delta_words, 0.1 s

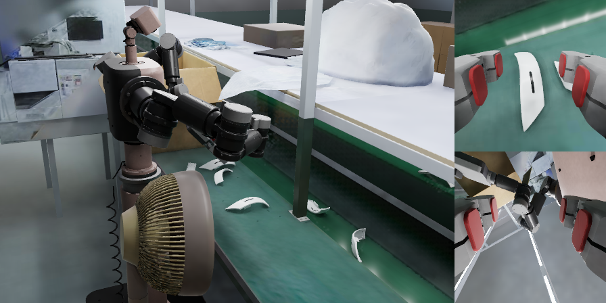R -128 482 1739, -51 -6 86, -73 -49 -47, 105. L -18 791 2134, 59 74 32, 19 26 -95, 96. Camera 867, 0 34 94, 100 0 0

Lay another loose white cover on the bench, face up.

R right 0 open 1 L right 1 up 1 away 2 tipnear 4 cw 6 tipleft 9 open 10
